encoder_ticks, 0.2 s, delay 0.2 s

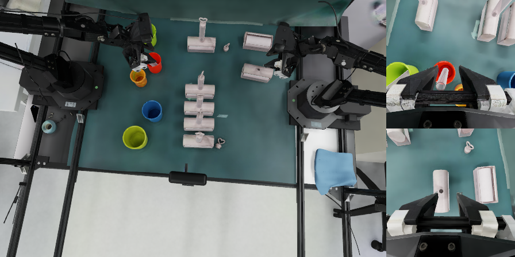R joints -39 -40 64 19 35 -44, 119 -255 119, 18 53 -83, 98 -16 10, 35. L joints 19 -24 53 -4 25 9, 96 161 133, 16 -56 -81, -97 -23 -3, 39. Camera -315 -9 901, 20 1 -98, 8 -100 1
1607,1593,2778,2267,2443,1543,35,2265,1773,2647,2003,2337,2150,39

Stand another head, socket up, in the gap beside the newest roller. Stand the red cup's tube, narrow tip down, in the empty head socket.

1506,1559,2807,2282,2587,1465,36,2301,1764,2617,1981,2468,2189,40
